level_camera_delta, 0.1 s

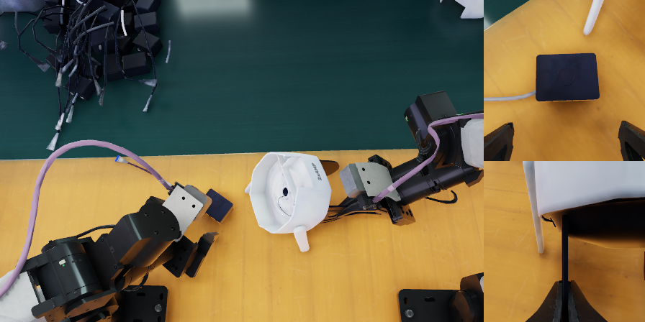R 94 623 161, -81 54 -22, -23 5 97, 3. L -154 643 149, 38 79 49, 79 0 -61, 75. Camera 690, -10 92 38, 99 11 0

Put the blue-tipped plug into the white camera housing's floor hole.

R494490501504501510497 L500500504502498499499
